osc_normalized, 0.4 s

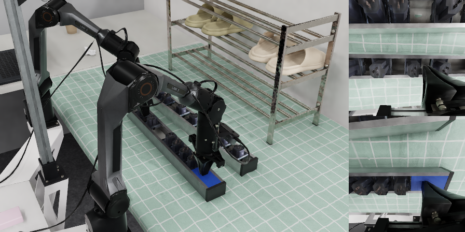R 294 -268 55, -3 -1 -100, 1 -100 1, 0. L 290 76 62, 18 -6 -98, 1 -100 7, 0. Camera -214 -938 777, 44 72 -54, 85 -52 0

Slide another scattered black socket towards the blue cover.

[0.001, 0.003, -0.001, 0.000, -0.001, 0.007, 1.00, 0.010, -0.303, 0.003, 0.002, -0.002, 0.002, 1.00]
